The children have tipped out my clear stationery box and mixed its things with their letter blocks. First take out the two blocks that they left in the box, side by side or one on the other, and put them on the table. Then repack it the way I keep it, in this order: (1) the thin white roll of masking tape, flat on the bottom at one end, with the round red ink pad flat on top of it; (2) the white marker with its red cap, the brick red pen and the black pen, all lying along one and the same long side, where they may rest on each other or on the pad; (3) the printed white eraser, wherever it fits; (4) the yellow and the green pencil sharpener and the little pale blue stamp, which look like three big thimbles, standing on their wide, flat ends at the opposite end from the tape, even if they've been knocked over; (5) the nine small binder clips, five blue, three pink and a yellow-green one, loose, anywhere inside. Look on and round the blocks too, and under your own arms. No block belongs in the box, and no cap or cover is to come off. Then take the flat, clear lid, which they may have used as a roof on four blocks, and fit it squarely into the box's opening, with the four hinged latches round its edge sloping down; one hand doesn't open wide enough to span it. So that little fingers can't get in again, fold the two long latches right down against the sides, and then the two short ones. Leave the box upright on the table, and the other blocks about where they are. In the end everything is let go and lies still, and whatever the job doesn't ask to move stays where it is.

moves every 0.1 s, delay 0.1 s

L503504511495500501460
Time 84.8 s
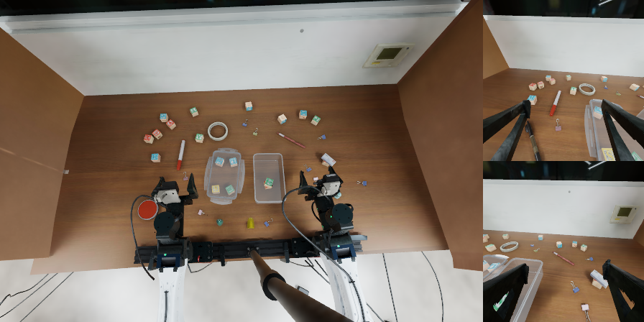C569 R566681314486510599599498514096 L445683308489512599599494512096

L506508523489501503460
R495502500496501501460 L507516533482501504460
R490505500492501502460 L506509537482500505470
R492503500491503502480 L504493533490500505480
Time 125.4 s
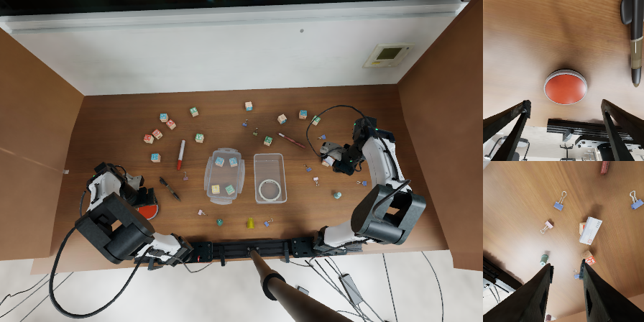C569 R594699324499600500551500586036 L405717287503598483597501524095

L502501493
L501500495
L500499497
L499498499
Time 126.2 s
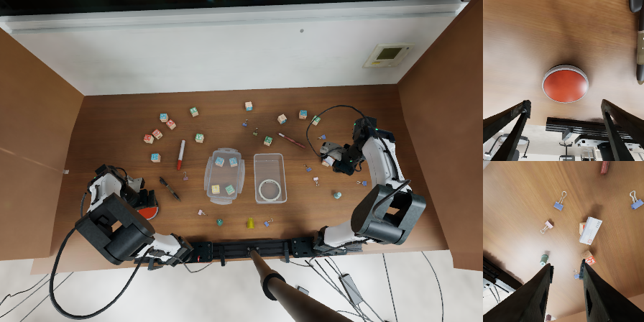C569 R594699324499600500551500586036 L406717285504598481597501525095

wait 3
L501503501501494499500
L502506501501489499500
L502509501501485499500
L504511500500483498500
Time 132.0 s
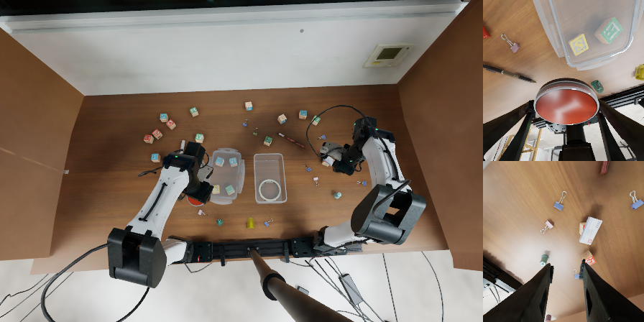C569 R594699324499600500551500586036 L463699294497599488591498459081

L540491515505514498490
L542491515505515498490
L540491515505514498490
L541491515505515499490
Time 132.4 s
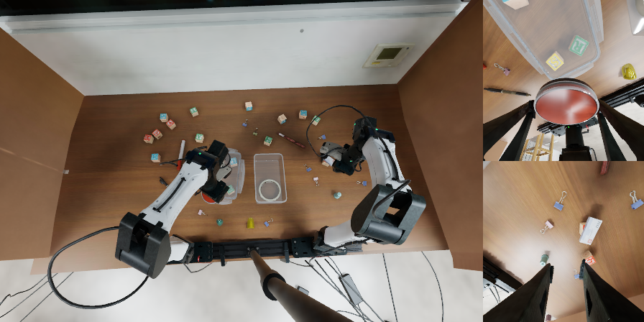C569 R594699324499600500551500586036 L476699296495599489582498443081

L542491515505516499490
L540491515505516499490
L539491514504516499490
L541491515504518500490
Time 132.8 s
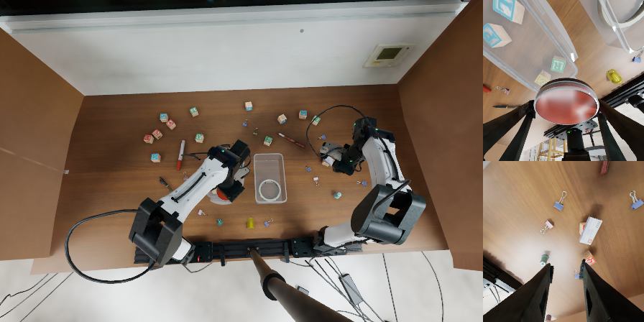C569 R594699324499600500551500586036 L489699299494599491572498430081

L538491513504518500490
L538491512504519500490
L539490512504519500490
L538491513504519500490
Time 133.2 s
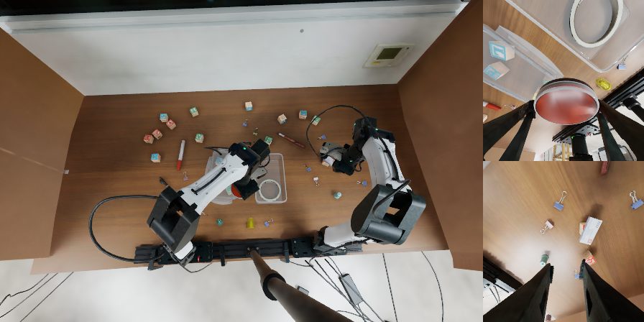C569 R594699324499600500551500586036 L502699301494599492559498419081

L538492513504519500490
L539492514504520501490
L537491514504519500490
L538494513504520500490
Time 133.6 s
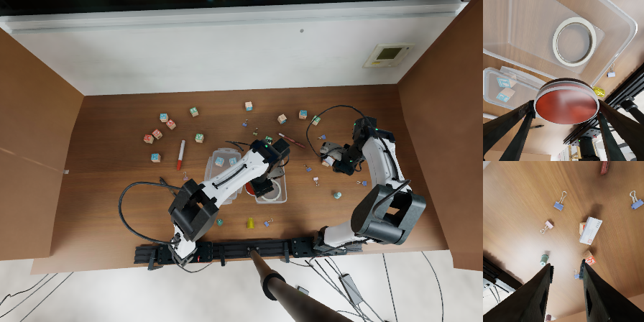C569 R594699324499600500551500586036 L517699304492599494541498409081

L539496513503521501490
L537498512503520501490
L526512509502516502490
L514524508501512503490
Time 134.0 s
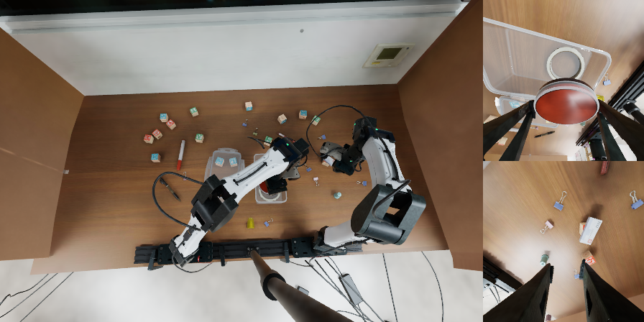C569 R594699324499600500551500586036 L529701305489599494524497403081

L508531507500509504490
L507527507501507503490
L505523505501506502490
L504519504502505502490
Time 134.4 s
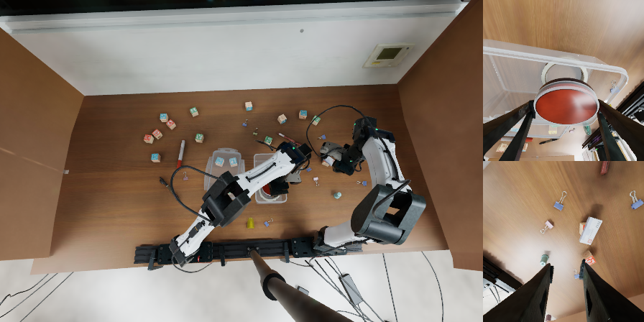C569 R594699324499600500551500586036 L530711306486599492520495402081

L501518503501504502490
L498519501501503503490
L497516501501503503490
L498513501501503503490
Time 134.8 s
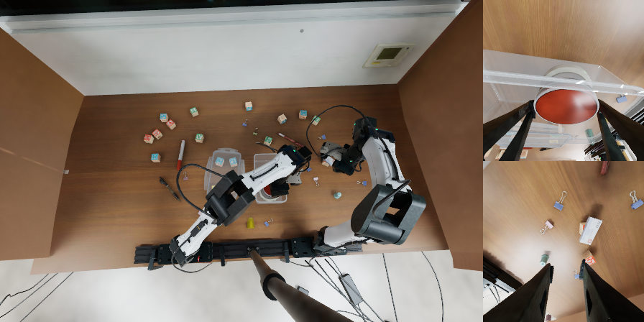C569 R594699323499600500551500586036 L532717306486599492519495402081

L498511502501503503490
L499510502501503503490
L498510502501503502490
L499510502501503502490
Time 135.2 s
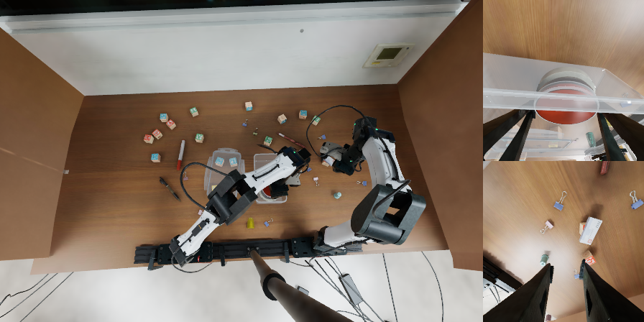C569 R594699323499600500551500586036 L532721306484598491519494402081

L499507502501503502490
L498505502501503502490
L499502502502503501490
L499502502502503501490
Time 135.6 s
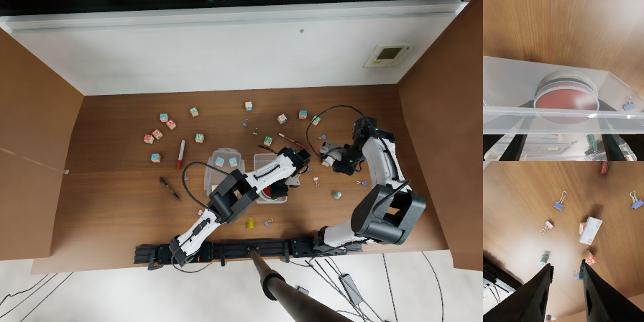C569 R594699323499600500551500586036 L532722306484598491519494402081

L499502502502503502490
L499502502501502501490
L499502502
L499502502
L499502502
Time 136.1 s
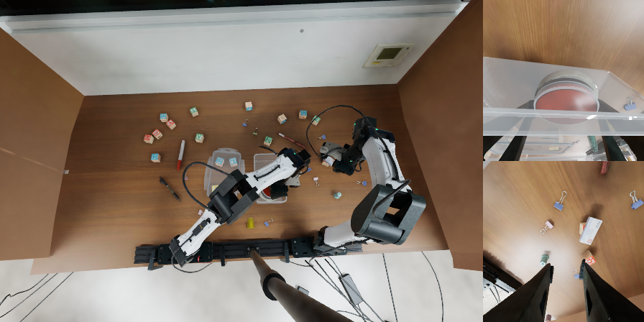C569 R594699323499600500551500586036 L532722306483598492517495402081

L499502501
L499501501
L499501501
hold
L499501500500500501514
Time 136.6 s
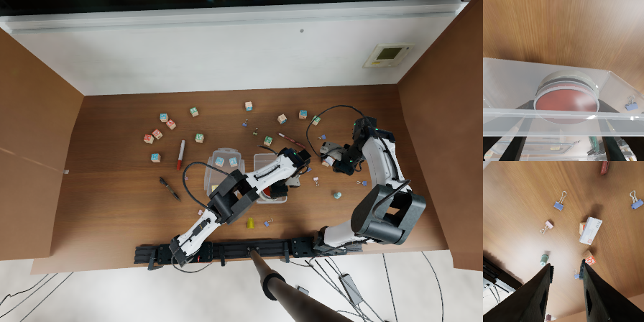C569 R594699323499600500551500586036 L532722307483598493517495401081

L499501500500500501507
hold
L501497501
L502495500
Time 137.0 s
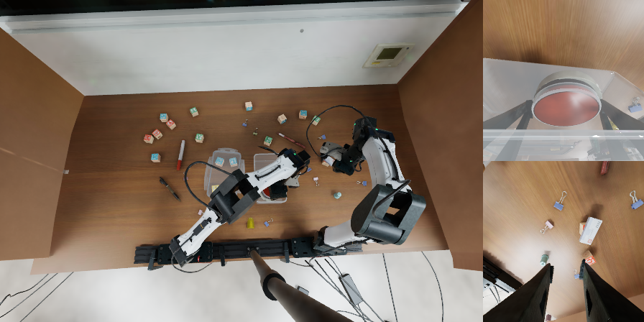C569 R594699323499600500551500586036 L531724307481598492516495401088

L502495500
L502495501
L502492501
L502489501501500498500
L503483501502500497500
L503476501503500496500
L502466501504500494500
L503456501505500493500
L502448501506500491500
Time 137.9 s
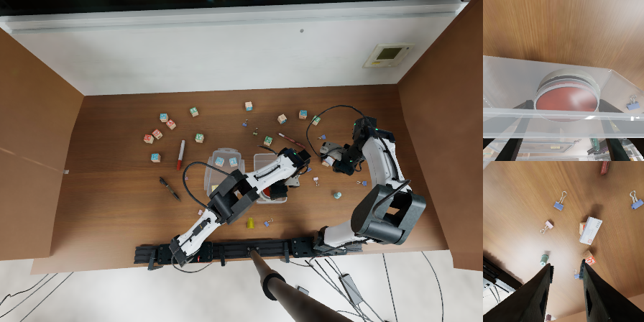C569 R594699323499600500551500586036 L531719307484598494516497401088

L501448500506500491500
L492450505505496493500
L481454509504492496500
L472467516505488496460
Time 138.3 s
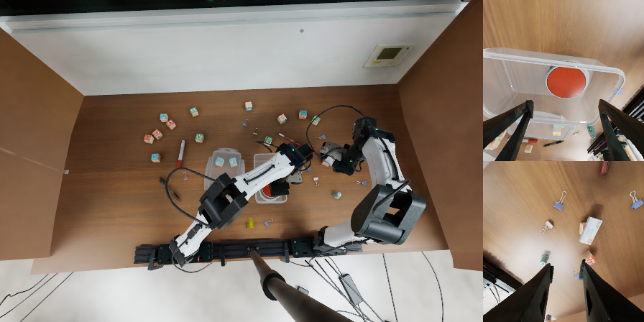C569 R594699323499600500551500586036 L530708307489599498517500401088

L465478523506484496460
L459486522506482497477
L458492520505482498495
L458494518505482498500
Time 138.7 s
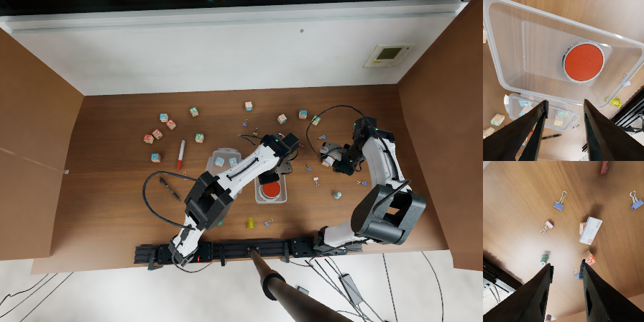C569 R594699323499600500551500586036 L520703313491600500530503405046

L458493518505482497500
L458493519505481497500
L458493519505481497500
L458494518505482498500
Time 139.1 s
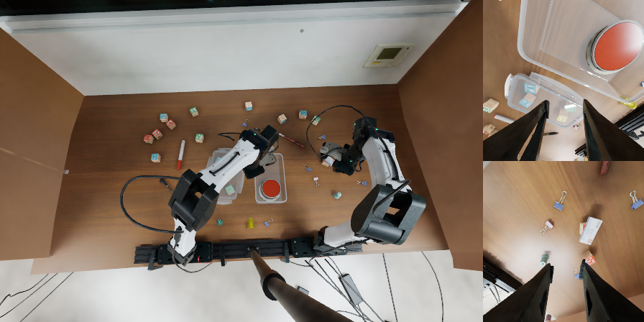C569 R594699323499600500551500586036 L505704320493600502549506413044

L458494517505482498500
L458494517505482497500
L459494517505482497500
L459495517505482497500
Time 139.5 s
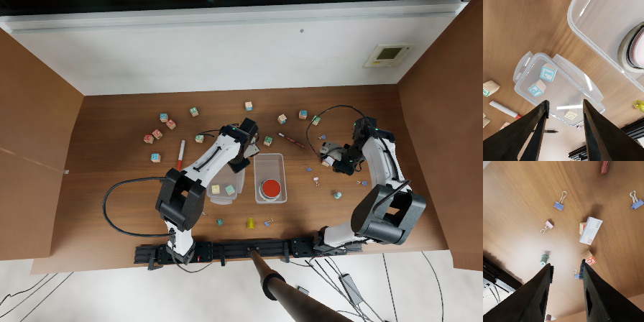C569 R594699323499600500551500586036 L493704326494600504562507422044

L459495517505482496500
L460495515504483496500
L461495515504483496500
L462495515504483496500
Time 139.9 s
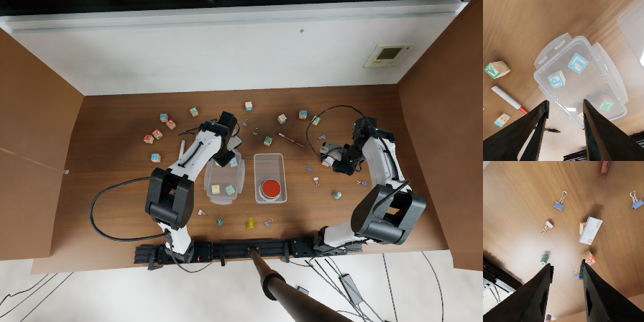C569 R594699323499600500551500586036 L479705333495600507576509435044

L462495515504483496500
L463493517505483495500
L465492519505483494500
L466491521506483494500
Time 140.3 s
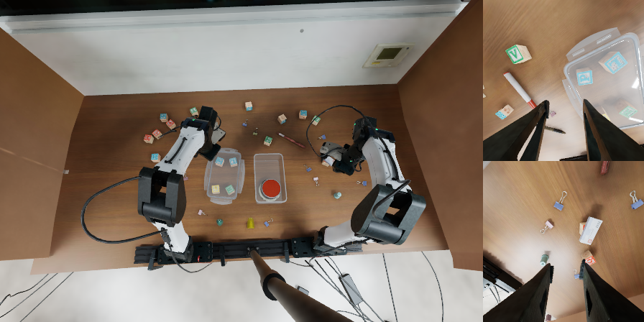C569 R594699323499600500551500586036 L466706338495599510586510449044

L478491518505487494500
L478492520505487494500
L475495522505486494500
L466498524505484494500
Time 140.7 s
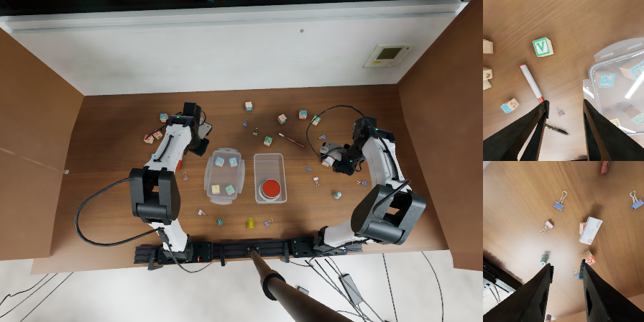C569 R594699323499600500551500586036 L454704344496599514593509464044

L463501524504483493500
L464501524504483493500
L465502524504483493500
L478500518503488494500
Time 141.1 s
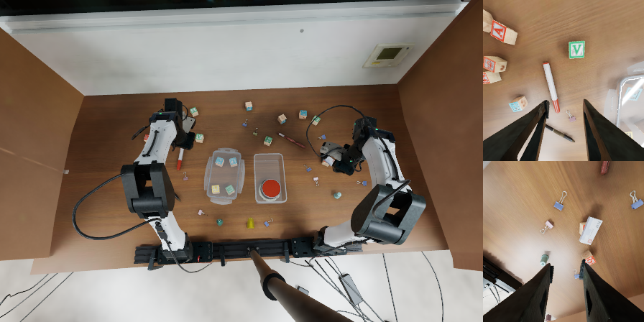C569 R594699323499600500551500586036 L442706349496599515598507479044

L485512513502490495500
L488523510502491495500
L486532508501491494500
L487531499498492494500
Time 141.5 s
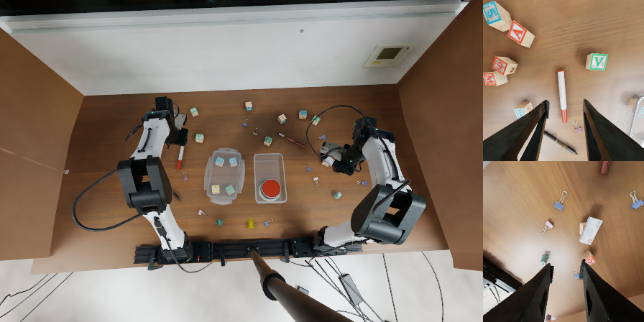C569 R594699323499600500551500586036 L436709355497598519599505489044

L494532494496494495500
L501529495497496496500
L503527496498498496500
L503525495498498496500
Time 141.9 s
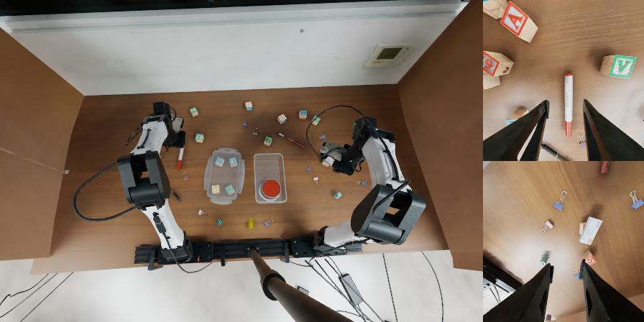C569 R594699323499600500551500586036 L432718355497598519600504493044

L503521495498498496500
L503518494498498497500
L503517494498498497500
L503516494498498497500
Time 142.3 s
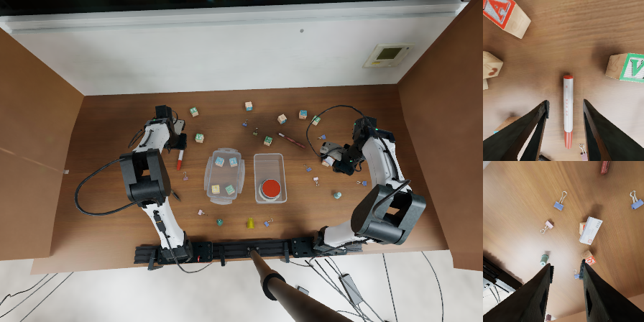C569 R594699323499600500551500586036 L432722355498598519600504493044

L502516495498498497500
L503517495498498497500
L502514494498498497500
L502511494498498497500
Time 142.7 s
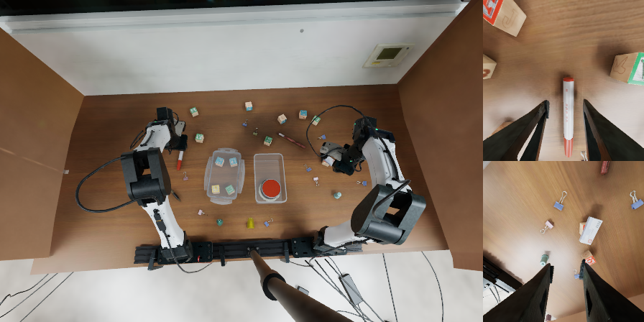C569 R594699323499600500551500586036 L432726355498598519600503493044

L502508494498498497500
L502507495498498497500
L502507495498498497500
L502507495498498497500
L502506495498498497500
L501504497
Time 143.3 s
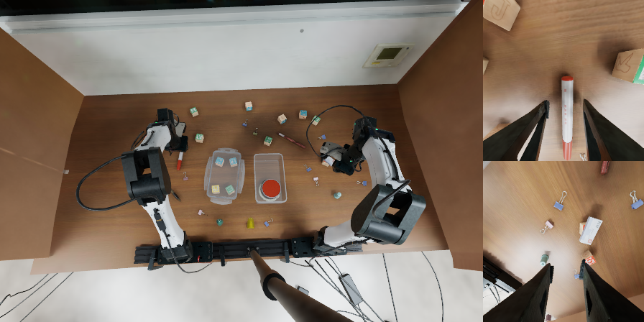C569 R594699323499600500551500586036 L433727354499599517600502494044

L501502498
hold
hold
hold
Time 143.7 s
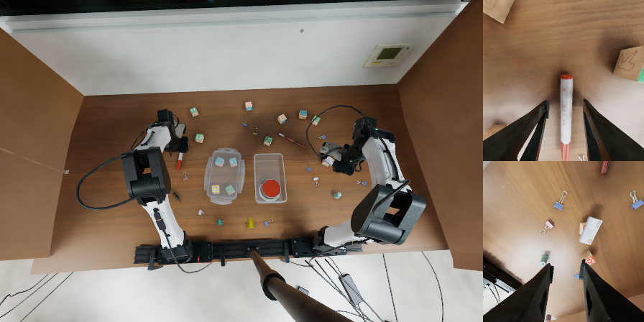C569 R594699323499600500551500586035 L433728354500599517600500495044

hold
L499500500500500500464
L500500500500500500464
L499480504502500501484
